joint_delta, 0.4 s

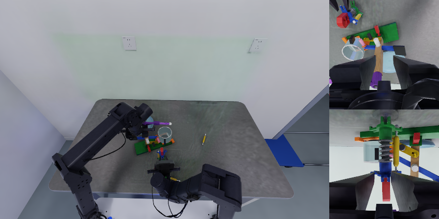R joints 69 107 33 42 61 24, 267 -23 107, 96 10 -26, -10 99 0, 25. L joints -40 103 116 -88 -13 -42, 315 98 261, 29 2 -96, -9 100 0, 29. Camera -75 -39 849, 70 1 -71, 2 -100 0

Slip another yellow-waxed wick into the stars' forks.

R501499499500507503501 L500500500500500500501
